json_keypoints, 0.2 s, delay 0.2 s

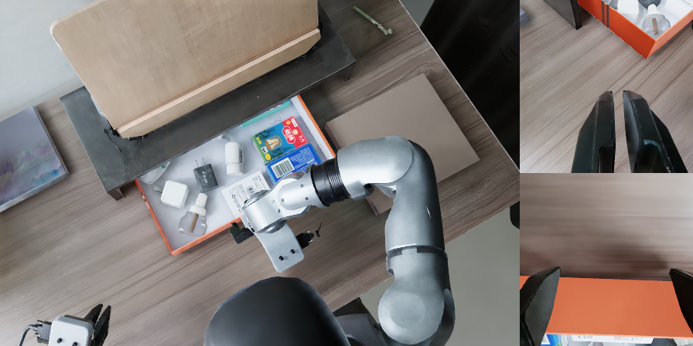R 236 -65 17, 11 -2 -99, -1 100 -2, 80. L 204 210 114, 60 -56 -58, -68 -74 2, 7. Camera 90 13 975, 22 -11 -97, -46 -89 0
{"right": {"points": [222.7, -63.3, 136.3, 236.2, -115.6, 17.9, 235.1, -15.1, 16.1]}, "left": {"points": [133.0, 277.0, 182.7, 195.4, 199.8, 113.8, 213.6, 219.6, 113.4]}}

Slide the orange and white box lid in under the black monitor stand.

{"right": {"points": [245.1, -63.5, 137.6, 272.0, -116.0, 21.3, 271.0, -14.2, 19.7]}, "left": {"points": [133.1, 277.0, 182.7, 195.5, 200.0, 113.8, 213.5, 219.4, 113.4]}}
